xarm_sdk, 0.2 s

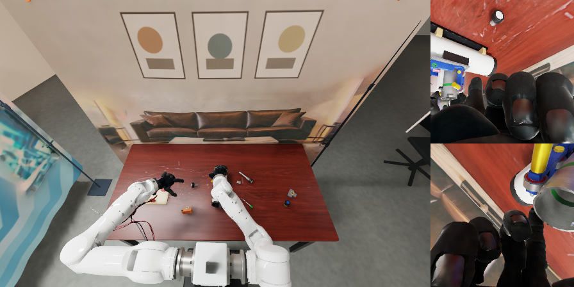R 493 -33 215, -3 -19 -98, -100 5 2, 59, tips -68 -118 166, -40 -187 169, -30 -151 102, -14 -149 95, -2 -130 70. L 412 255 246, -14 -40 -90, 94 -34 0, 73, tips -57 112 204, -35 196 198, -1 133 118, 2 131 100, 14 126 83. Camera -71 -30 1282, 63 4 -77, 4 -100 -2
right.set_servo_cartesian([493.2, -33.0, 214.7, 178.7, -11.1, -92.3])
right.set_gripper_position(520)
right.move_thumb(-68.4, -117.9, 166.2)
right.move_index(-40.5, -187.5, 169.4)
right.move_middle(-30.2, -150.7, 101.8)
right.move_ring(-13.8, -149.1, 95.1)
right.move_little(-2.5, -130.1, 69.7)
left.set_servo_cartesian([411.7, 254.8, 245.5, 179.8, 25.4, 70.3])
left.set_gripper_position(669)
left.move_thumb(-57.3, 112.1, 203.9)
left.move_index(-34.6, 196.2, 198.4)
left.move_middle(-0.9, 133.1, 117.8)
left.move_ring(2.3, 131.3, 99.7)
left.move_little(14.2, 125.9, 83.2)

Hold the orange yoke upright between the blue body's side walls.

right.set_servo_cartesian([493.4, -32.8, 215.0, 178.7, -11.1, -92.3])
right.set_gripper_position(552)
right.move_thumb(-67.5, -118.8, 166.4)
right.move_index(-40.2, -187.2, 169.4)
right.move_little(-2.6, -130.1, 69.5)
left.set_servo_cartesian([411.5, 255.0, 245.5, 179.8, 25.3, 70.4])
left.set_gripper_position(659)
left.move_index(-33.8, 195.4, 198.4)
left.move_ring(2.2, 131.4, 99.6)
left.move_little(14.3, 125.8, 83.4)
